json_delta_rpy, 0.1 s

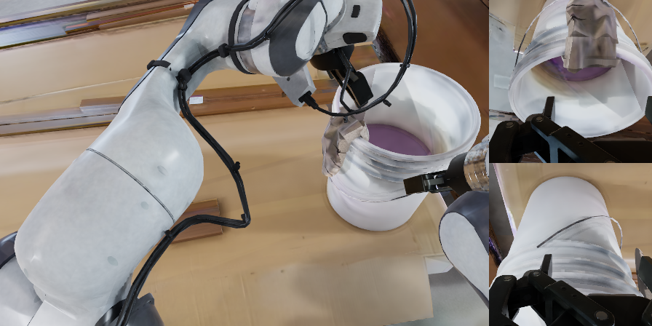R 349 -385 378, 46 0 -89, 0 100 0, 88. L 516 -255 489, 13 -43 -89, 96 29 0, 88. Camera 20 -29 960, 60 -1 -80, -12 -99 -7

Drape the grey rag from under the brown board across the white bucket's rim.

{"right": {"grip": 1.00}}
